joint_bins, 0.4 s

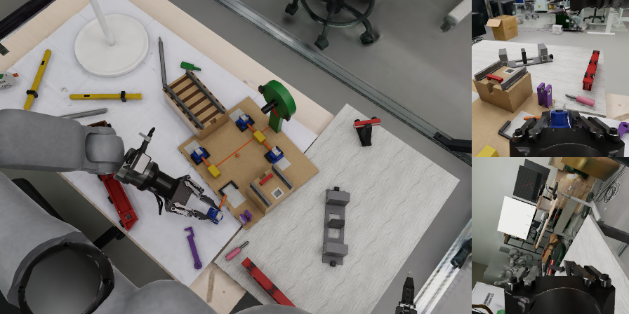R joints -106 76 38 122 79 -17 -14, 377 -173 145, 91 39 -11, 4 -37 -93, 33. L joints 157 0 -68 -104 -41 -34 29, 249 228 50, 24 -84 -49, -96 -27 -1, 26. Camera 91 35 1016, 29 24 -93, 64 -77 0

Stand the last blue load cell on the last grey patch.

128 128 128 128 128 128 128 98 135 141 134 136 128 119 116 59
